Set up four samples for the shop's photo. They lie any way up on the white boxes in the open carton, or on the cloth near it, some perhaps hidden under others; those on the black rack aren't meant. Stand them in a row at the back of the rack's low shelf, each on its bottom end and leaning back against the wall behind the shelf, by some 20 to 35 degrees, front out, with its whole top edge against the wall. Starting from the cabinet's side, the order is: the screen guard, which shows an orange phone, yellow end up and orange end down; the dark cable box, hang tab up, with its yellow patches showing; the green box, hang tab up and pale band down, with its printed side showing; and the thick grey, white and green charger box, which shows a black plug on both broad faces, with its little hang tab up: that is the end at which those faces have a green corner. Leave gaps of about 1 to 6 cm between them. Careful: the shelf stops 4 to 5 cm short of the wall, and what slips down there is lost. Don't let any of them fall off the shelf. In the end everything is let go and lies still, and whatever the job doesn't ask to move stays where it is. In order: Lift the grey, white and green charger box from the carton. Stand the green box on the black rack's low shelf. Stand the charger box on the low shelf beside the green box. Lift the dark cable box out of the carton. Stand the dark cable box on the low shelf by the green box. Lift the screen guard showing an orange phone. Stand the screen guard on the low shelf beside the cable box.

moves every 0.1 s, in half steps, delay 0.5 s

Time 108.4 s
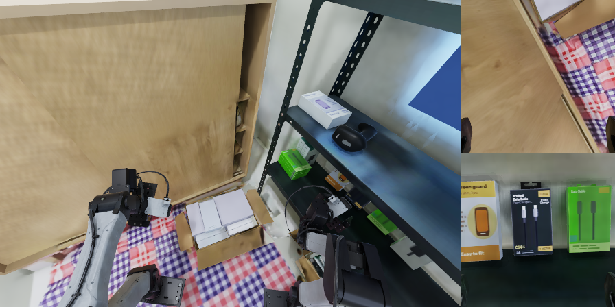C548 R618667336589513544544501410097 L430662332501589546492546411097

R498516494494502500500
R498516494494502500500
R498516494494502500500
R498516494494502500500
R498516494494502500500
R498516494494502500500
R498516496
R498512496
R498510496
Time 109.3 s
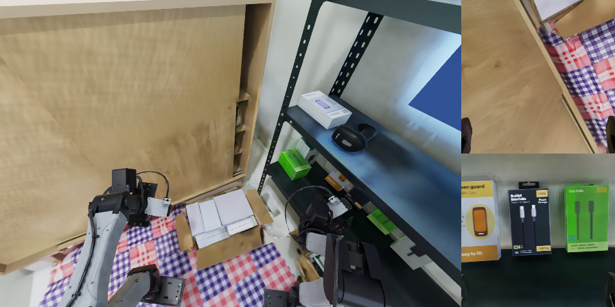C548 R618667336589513543543501410097 L430662332501589546492546411097

R498510496
R498510496
R498510498
R500510498
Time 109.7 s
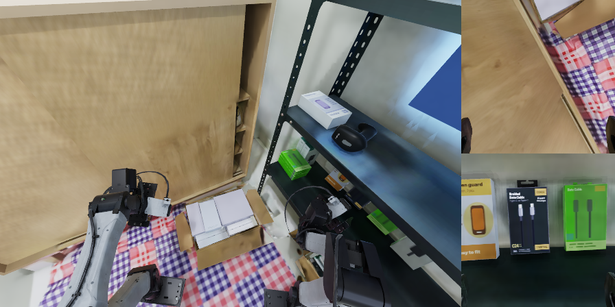C548 R618668336590513542543500410097 L430662332501589546492546411097

R500510498
R500508498
R498508498
R500508498
R500508498
R500508498
R500508498
R500508498
R498508498
R498508498
R500506498
R500504498
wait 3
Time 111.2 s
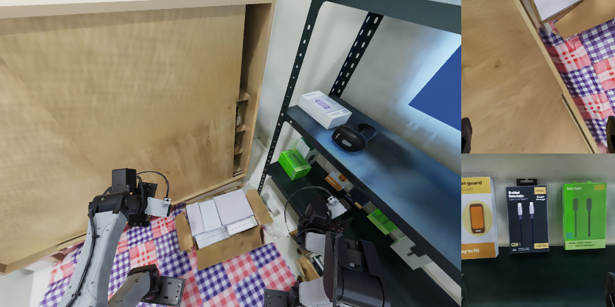C548 R618669335590514542542499409097 L430662332501589546492546411097

hold
hold
hold
hold
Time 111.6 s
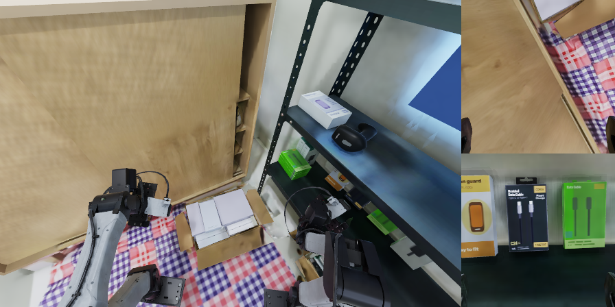C548 R618669335590514542542499409097 L430662332501589546492546411097

done
